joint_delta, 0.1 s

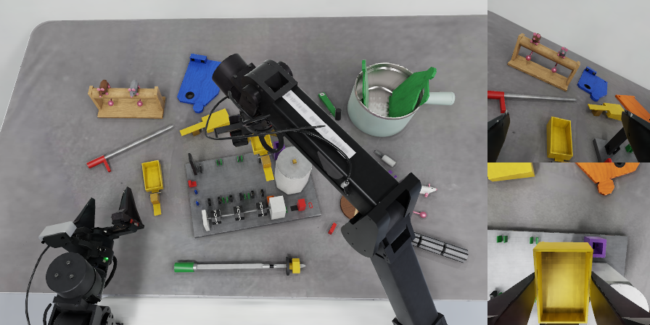R joints 41 130 137 -83 8 27, 383 -2 159, 25 1 -97, 22 -97 5, 40. L joints -3 2 0 -5 -1 -28, 245 293 143, 99 0 -17, 8 -89 44, 88. Camera -1 2 866, 41 4 -91, 2 -100 -3

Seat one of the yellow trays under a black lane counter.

R536538539493527549460
